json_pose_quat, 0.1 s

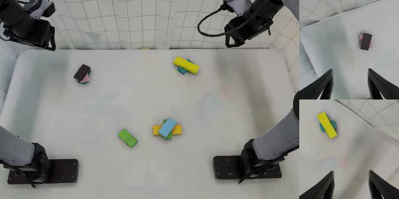R 341 -272 214, 20 5 -98, 52 -85 6, 55. L 335 297 206, 20 -3 -98, -27 -96 -3, 56. Camera -89 2 716, 43 -2 -90, -2 -100 1
{"right": {"position": [0.341, -0.272, 0.214], "rotation": [0.002, 0.956, 0.272, 0.105], "gripper": 0.055}, "left": {"position": [0.335, 0.297, 0.206], "rotation": [0.000, 0.985, -0.138, 0.104], "gripper": 0.056}}

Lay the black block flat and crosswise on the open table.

{"right": {"position": [0.346, -0.252, 0.186], "rotation": [0.006, 0.940, 0.331, 0.077]}, "left": {"position": [0.341, 0.282, 0.178], "rotation": [-0.004, 0.982, -0.172, 0.073]}}
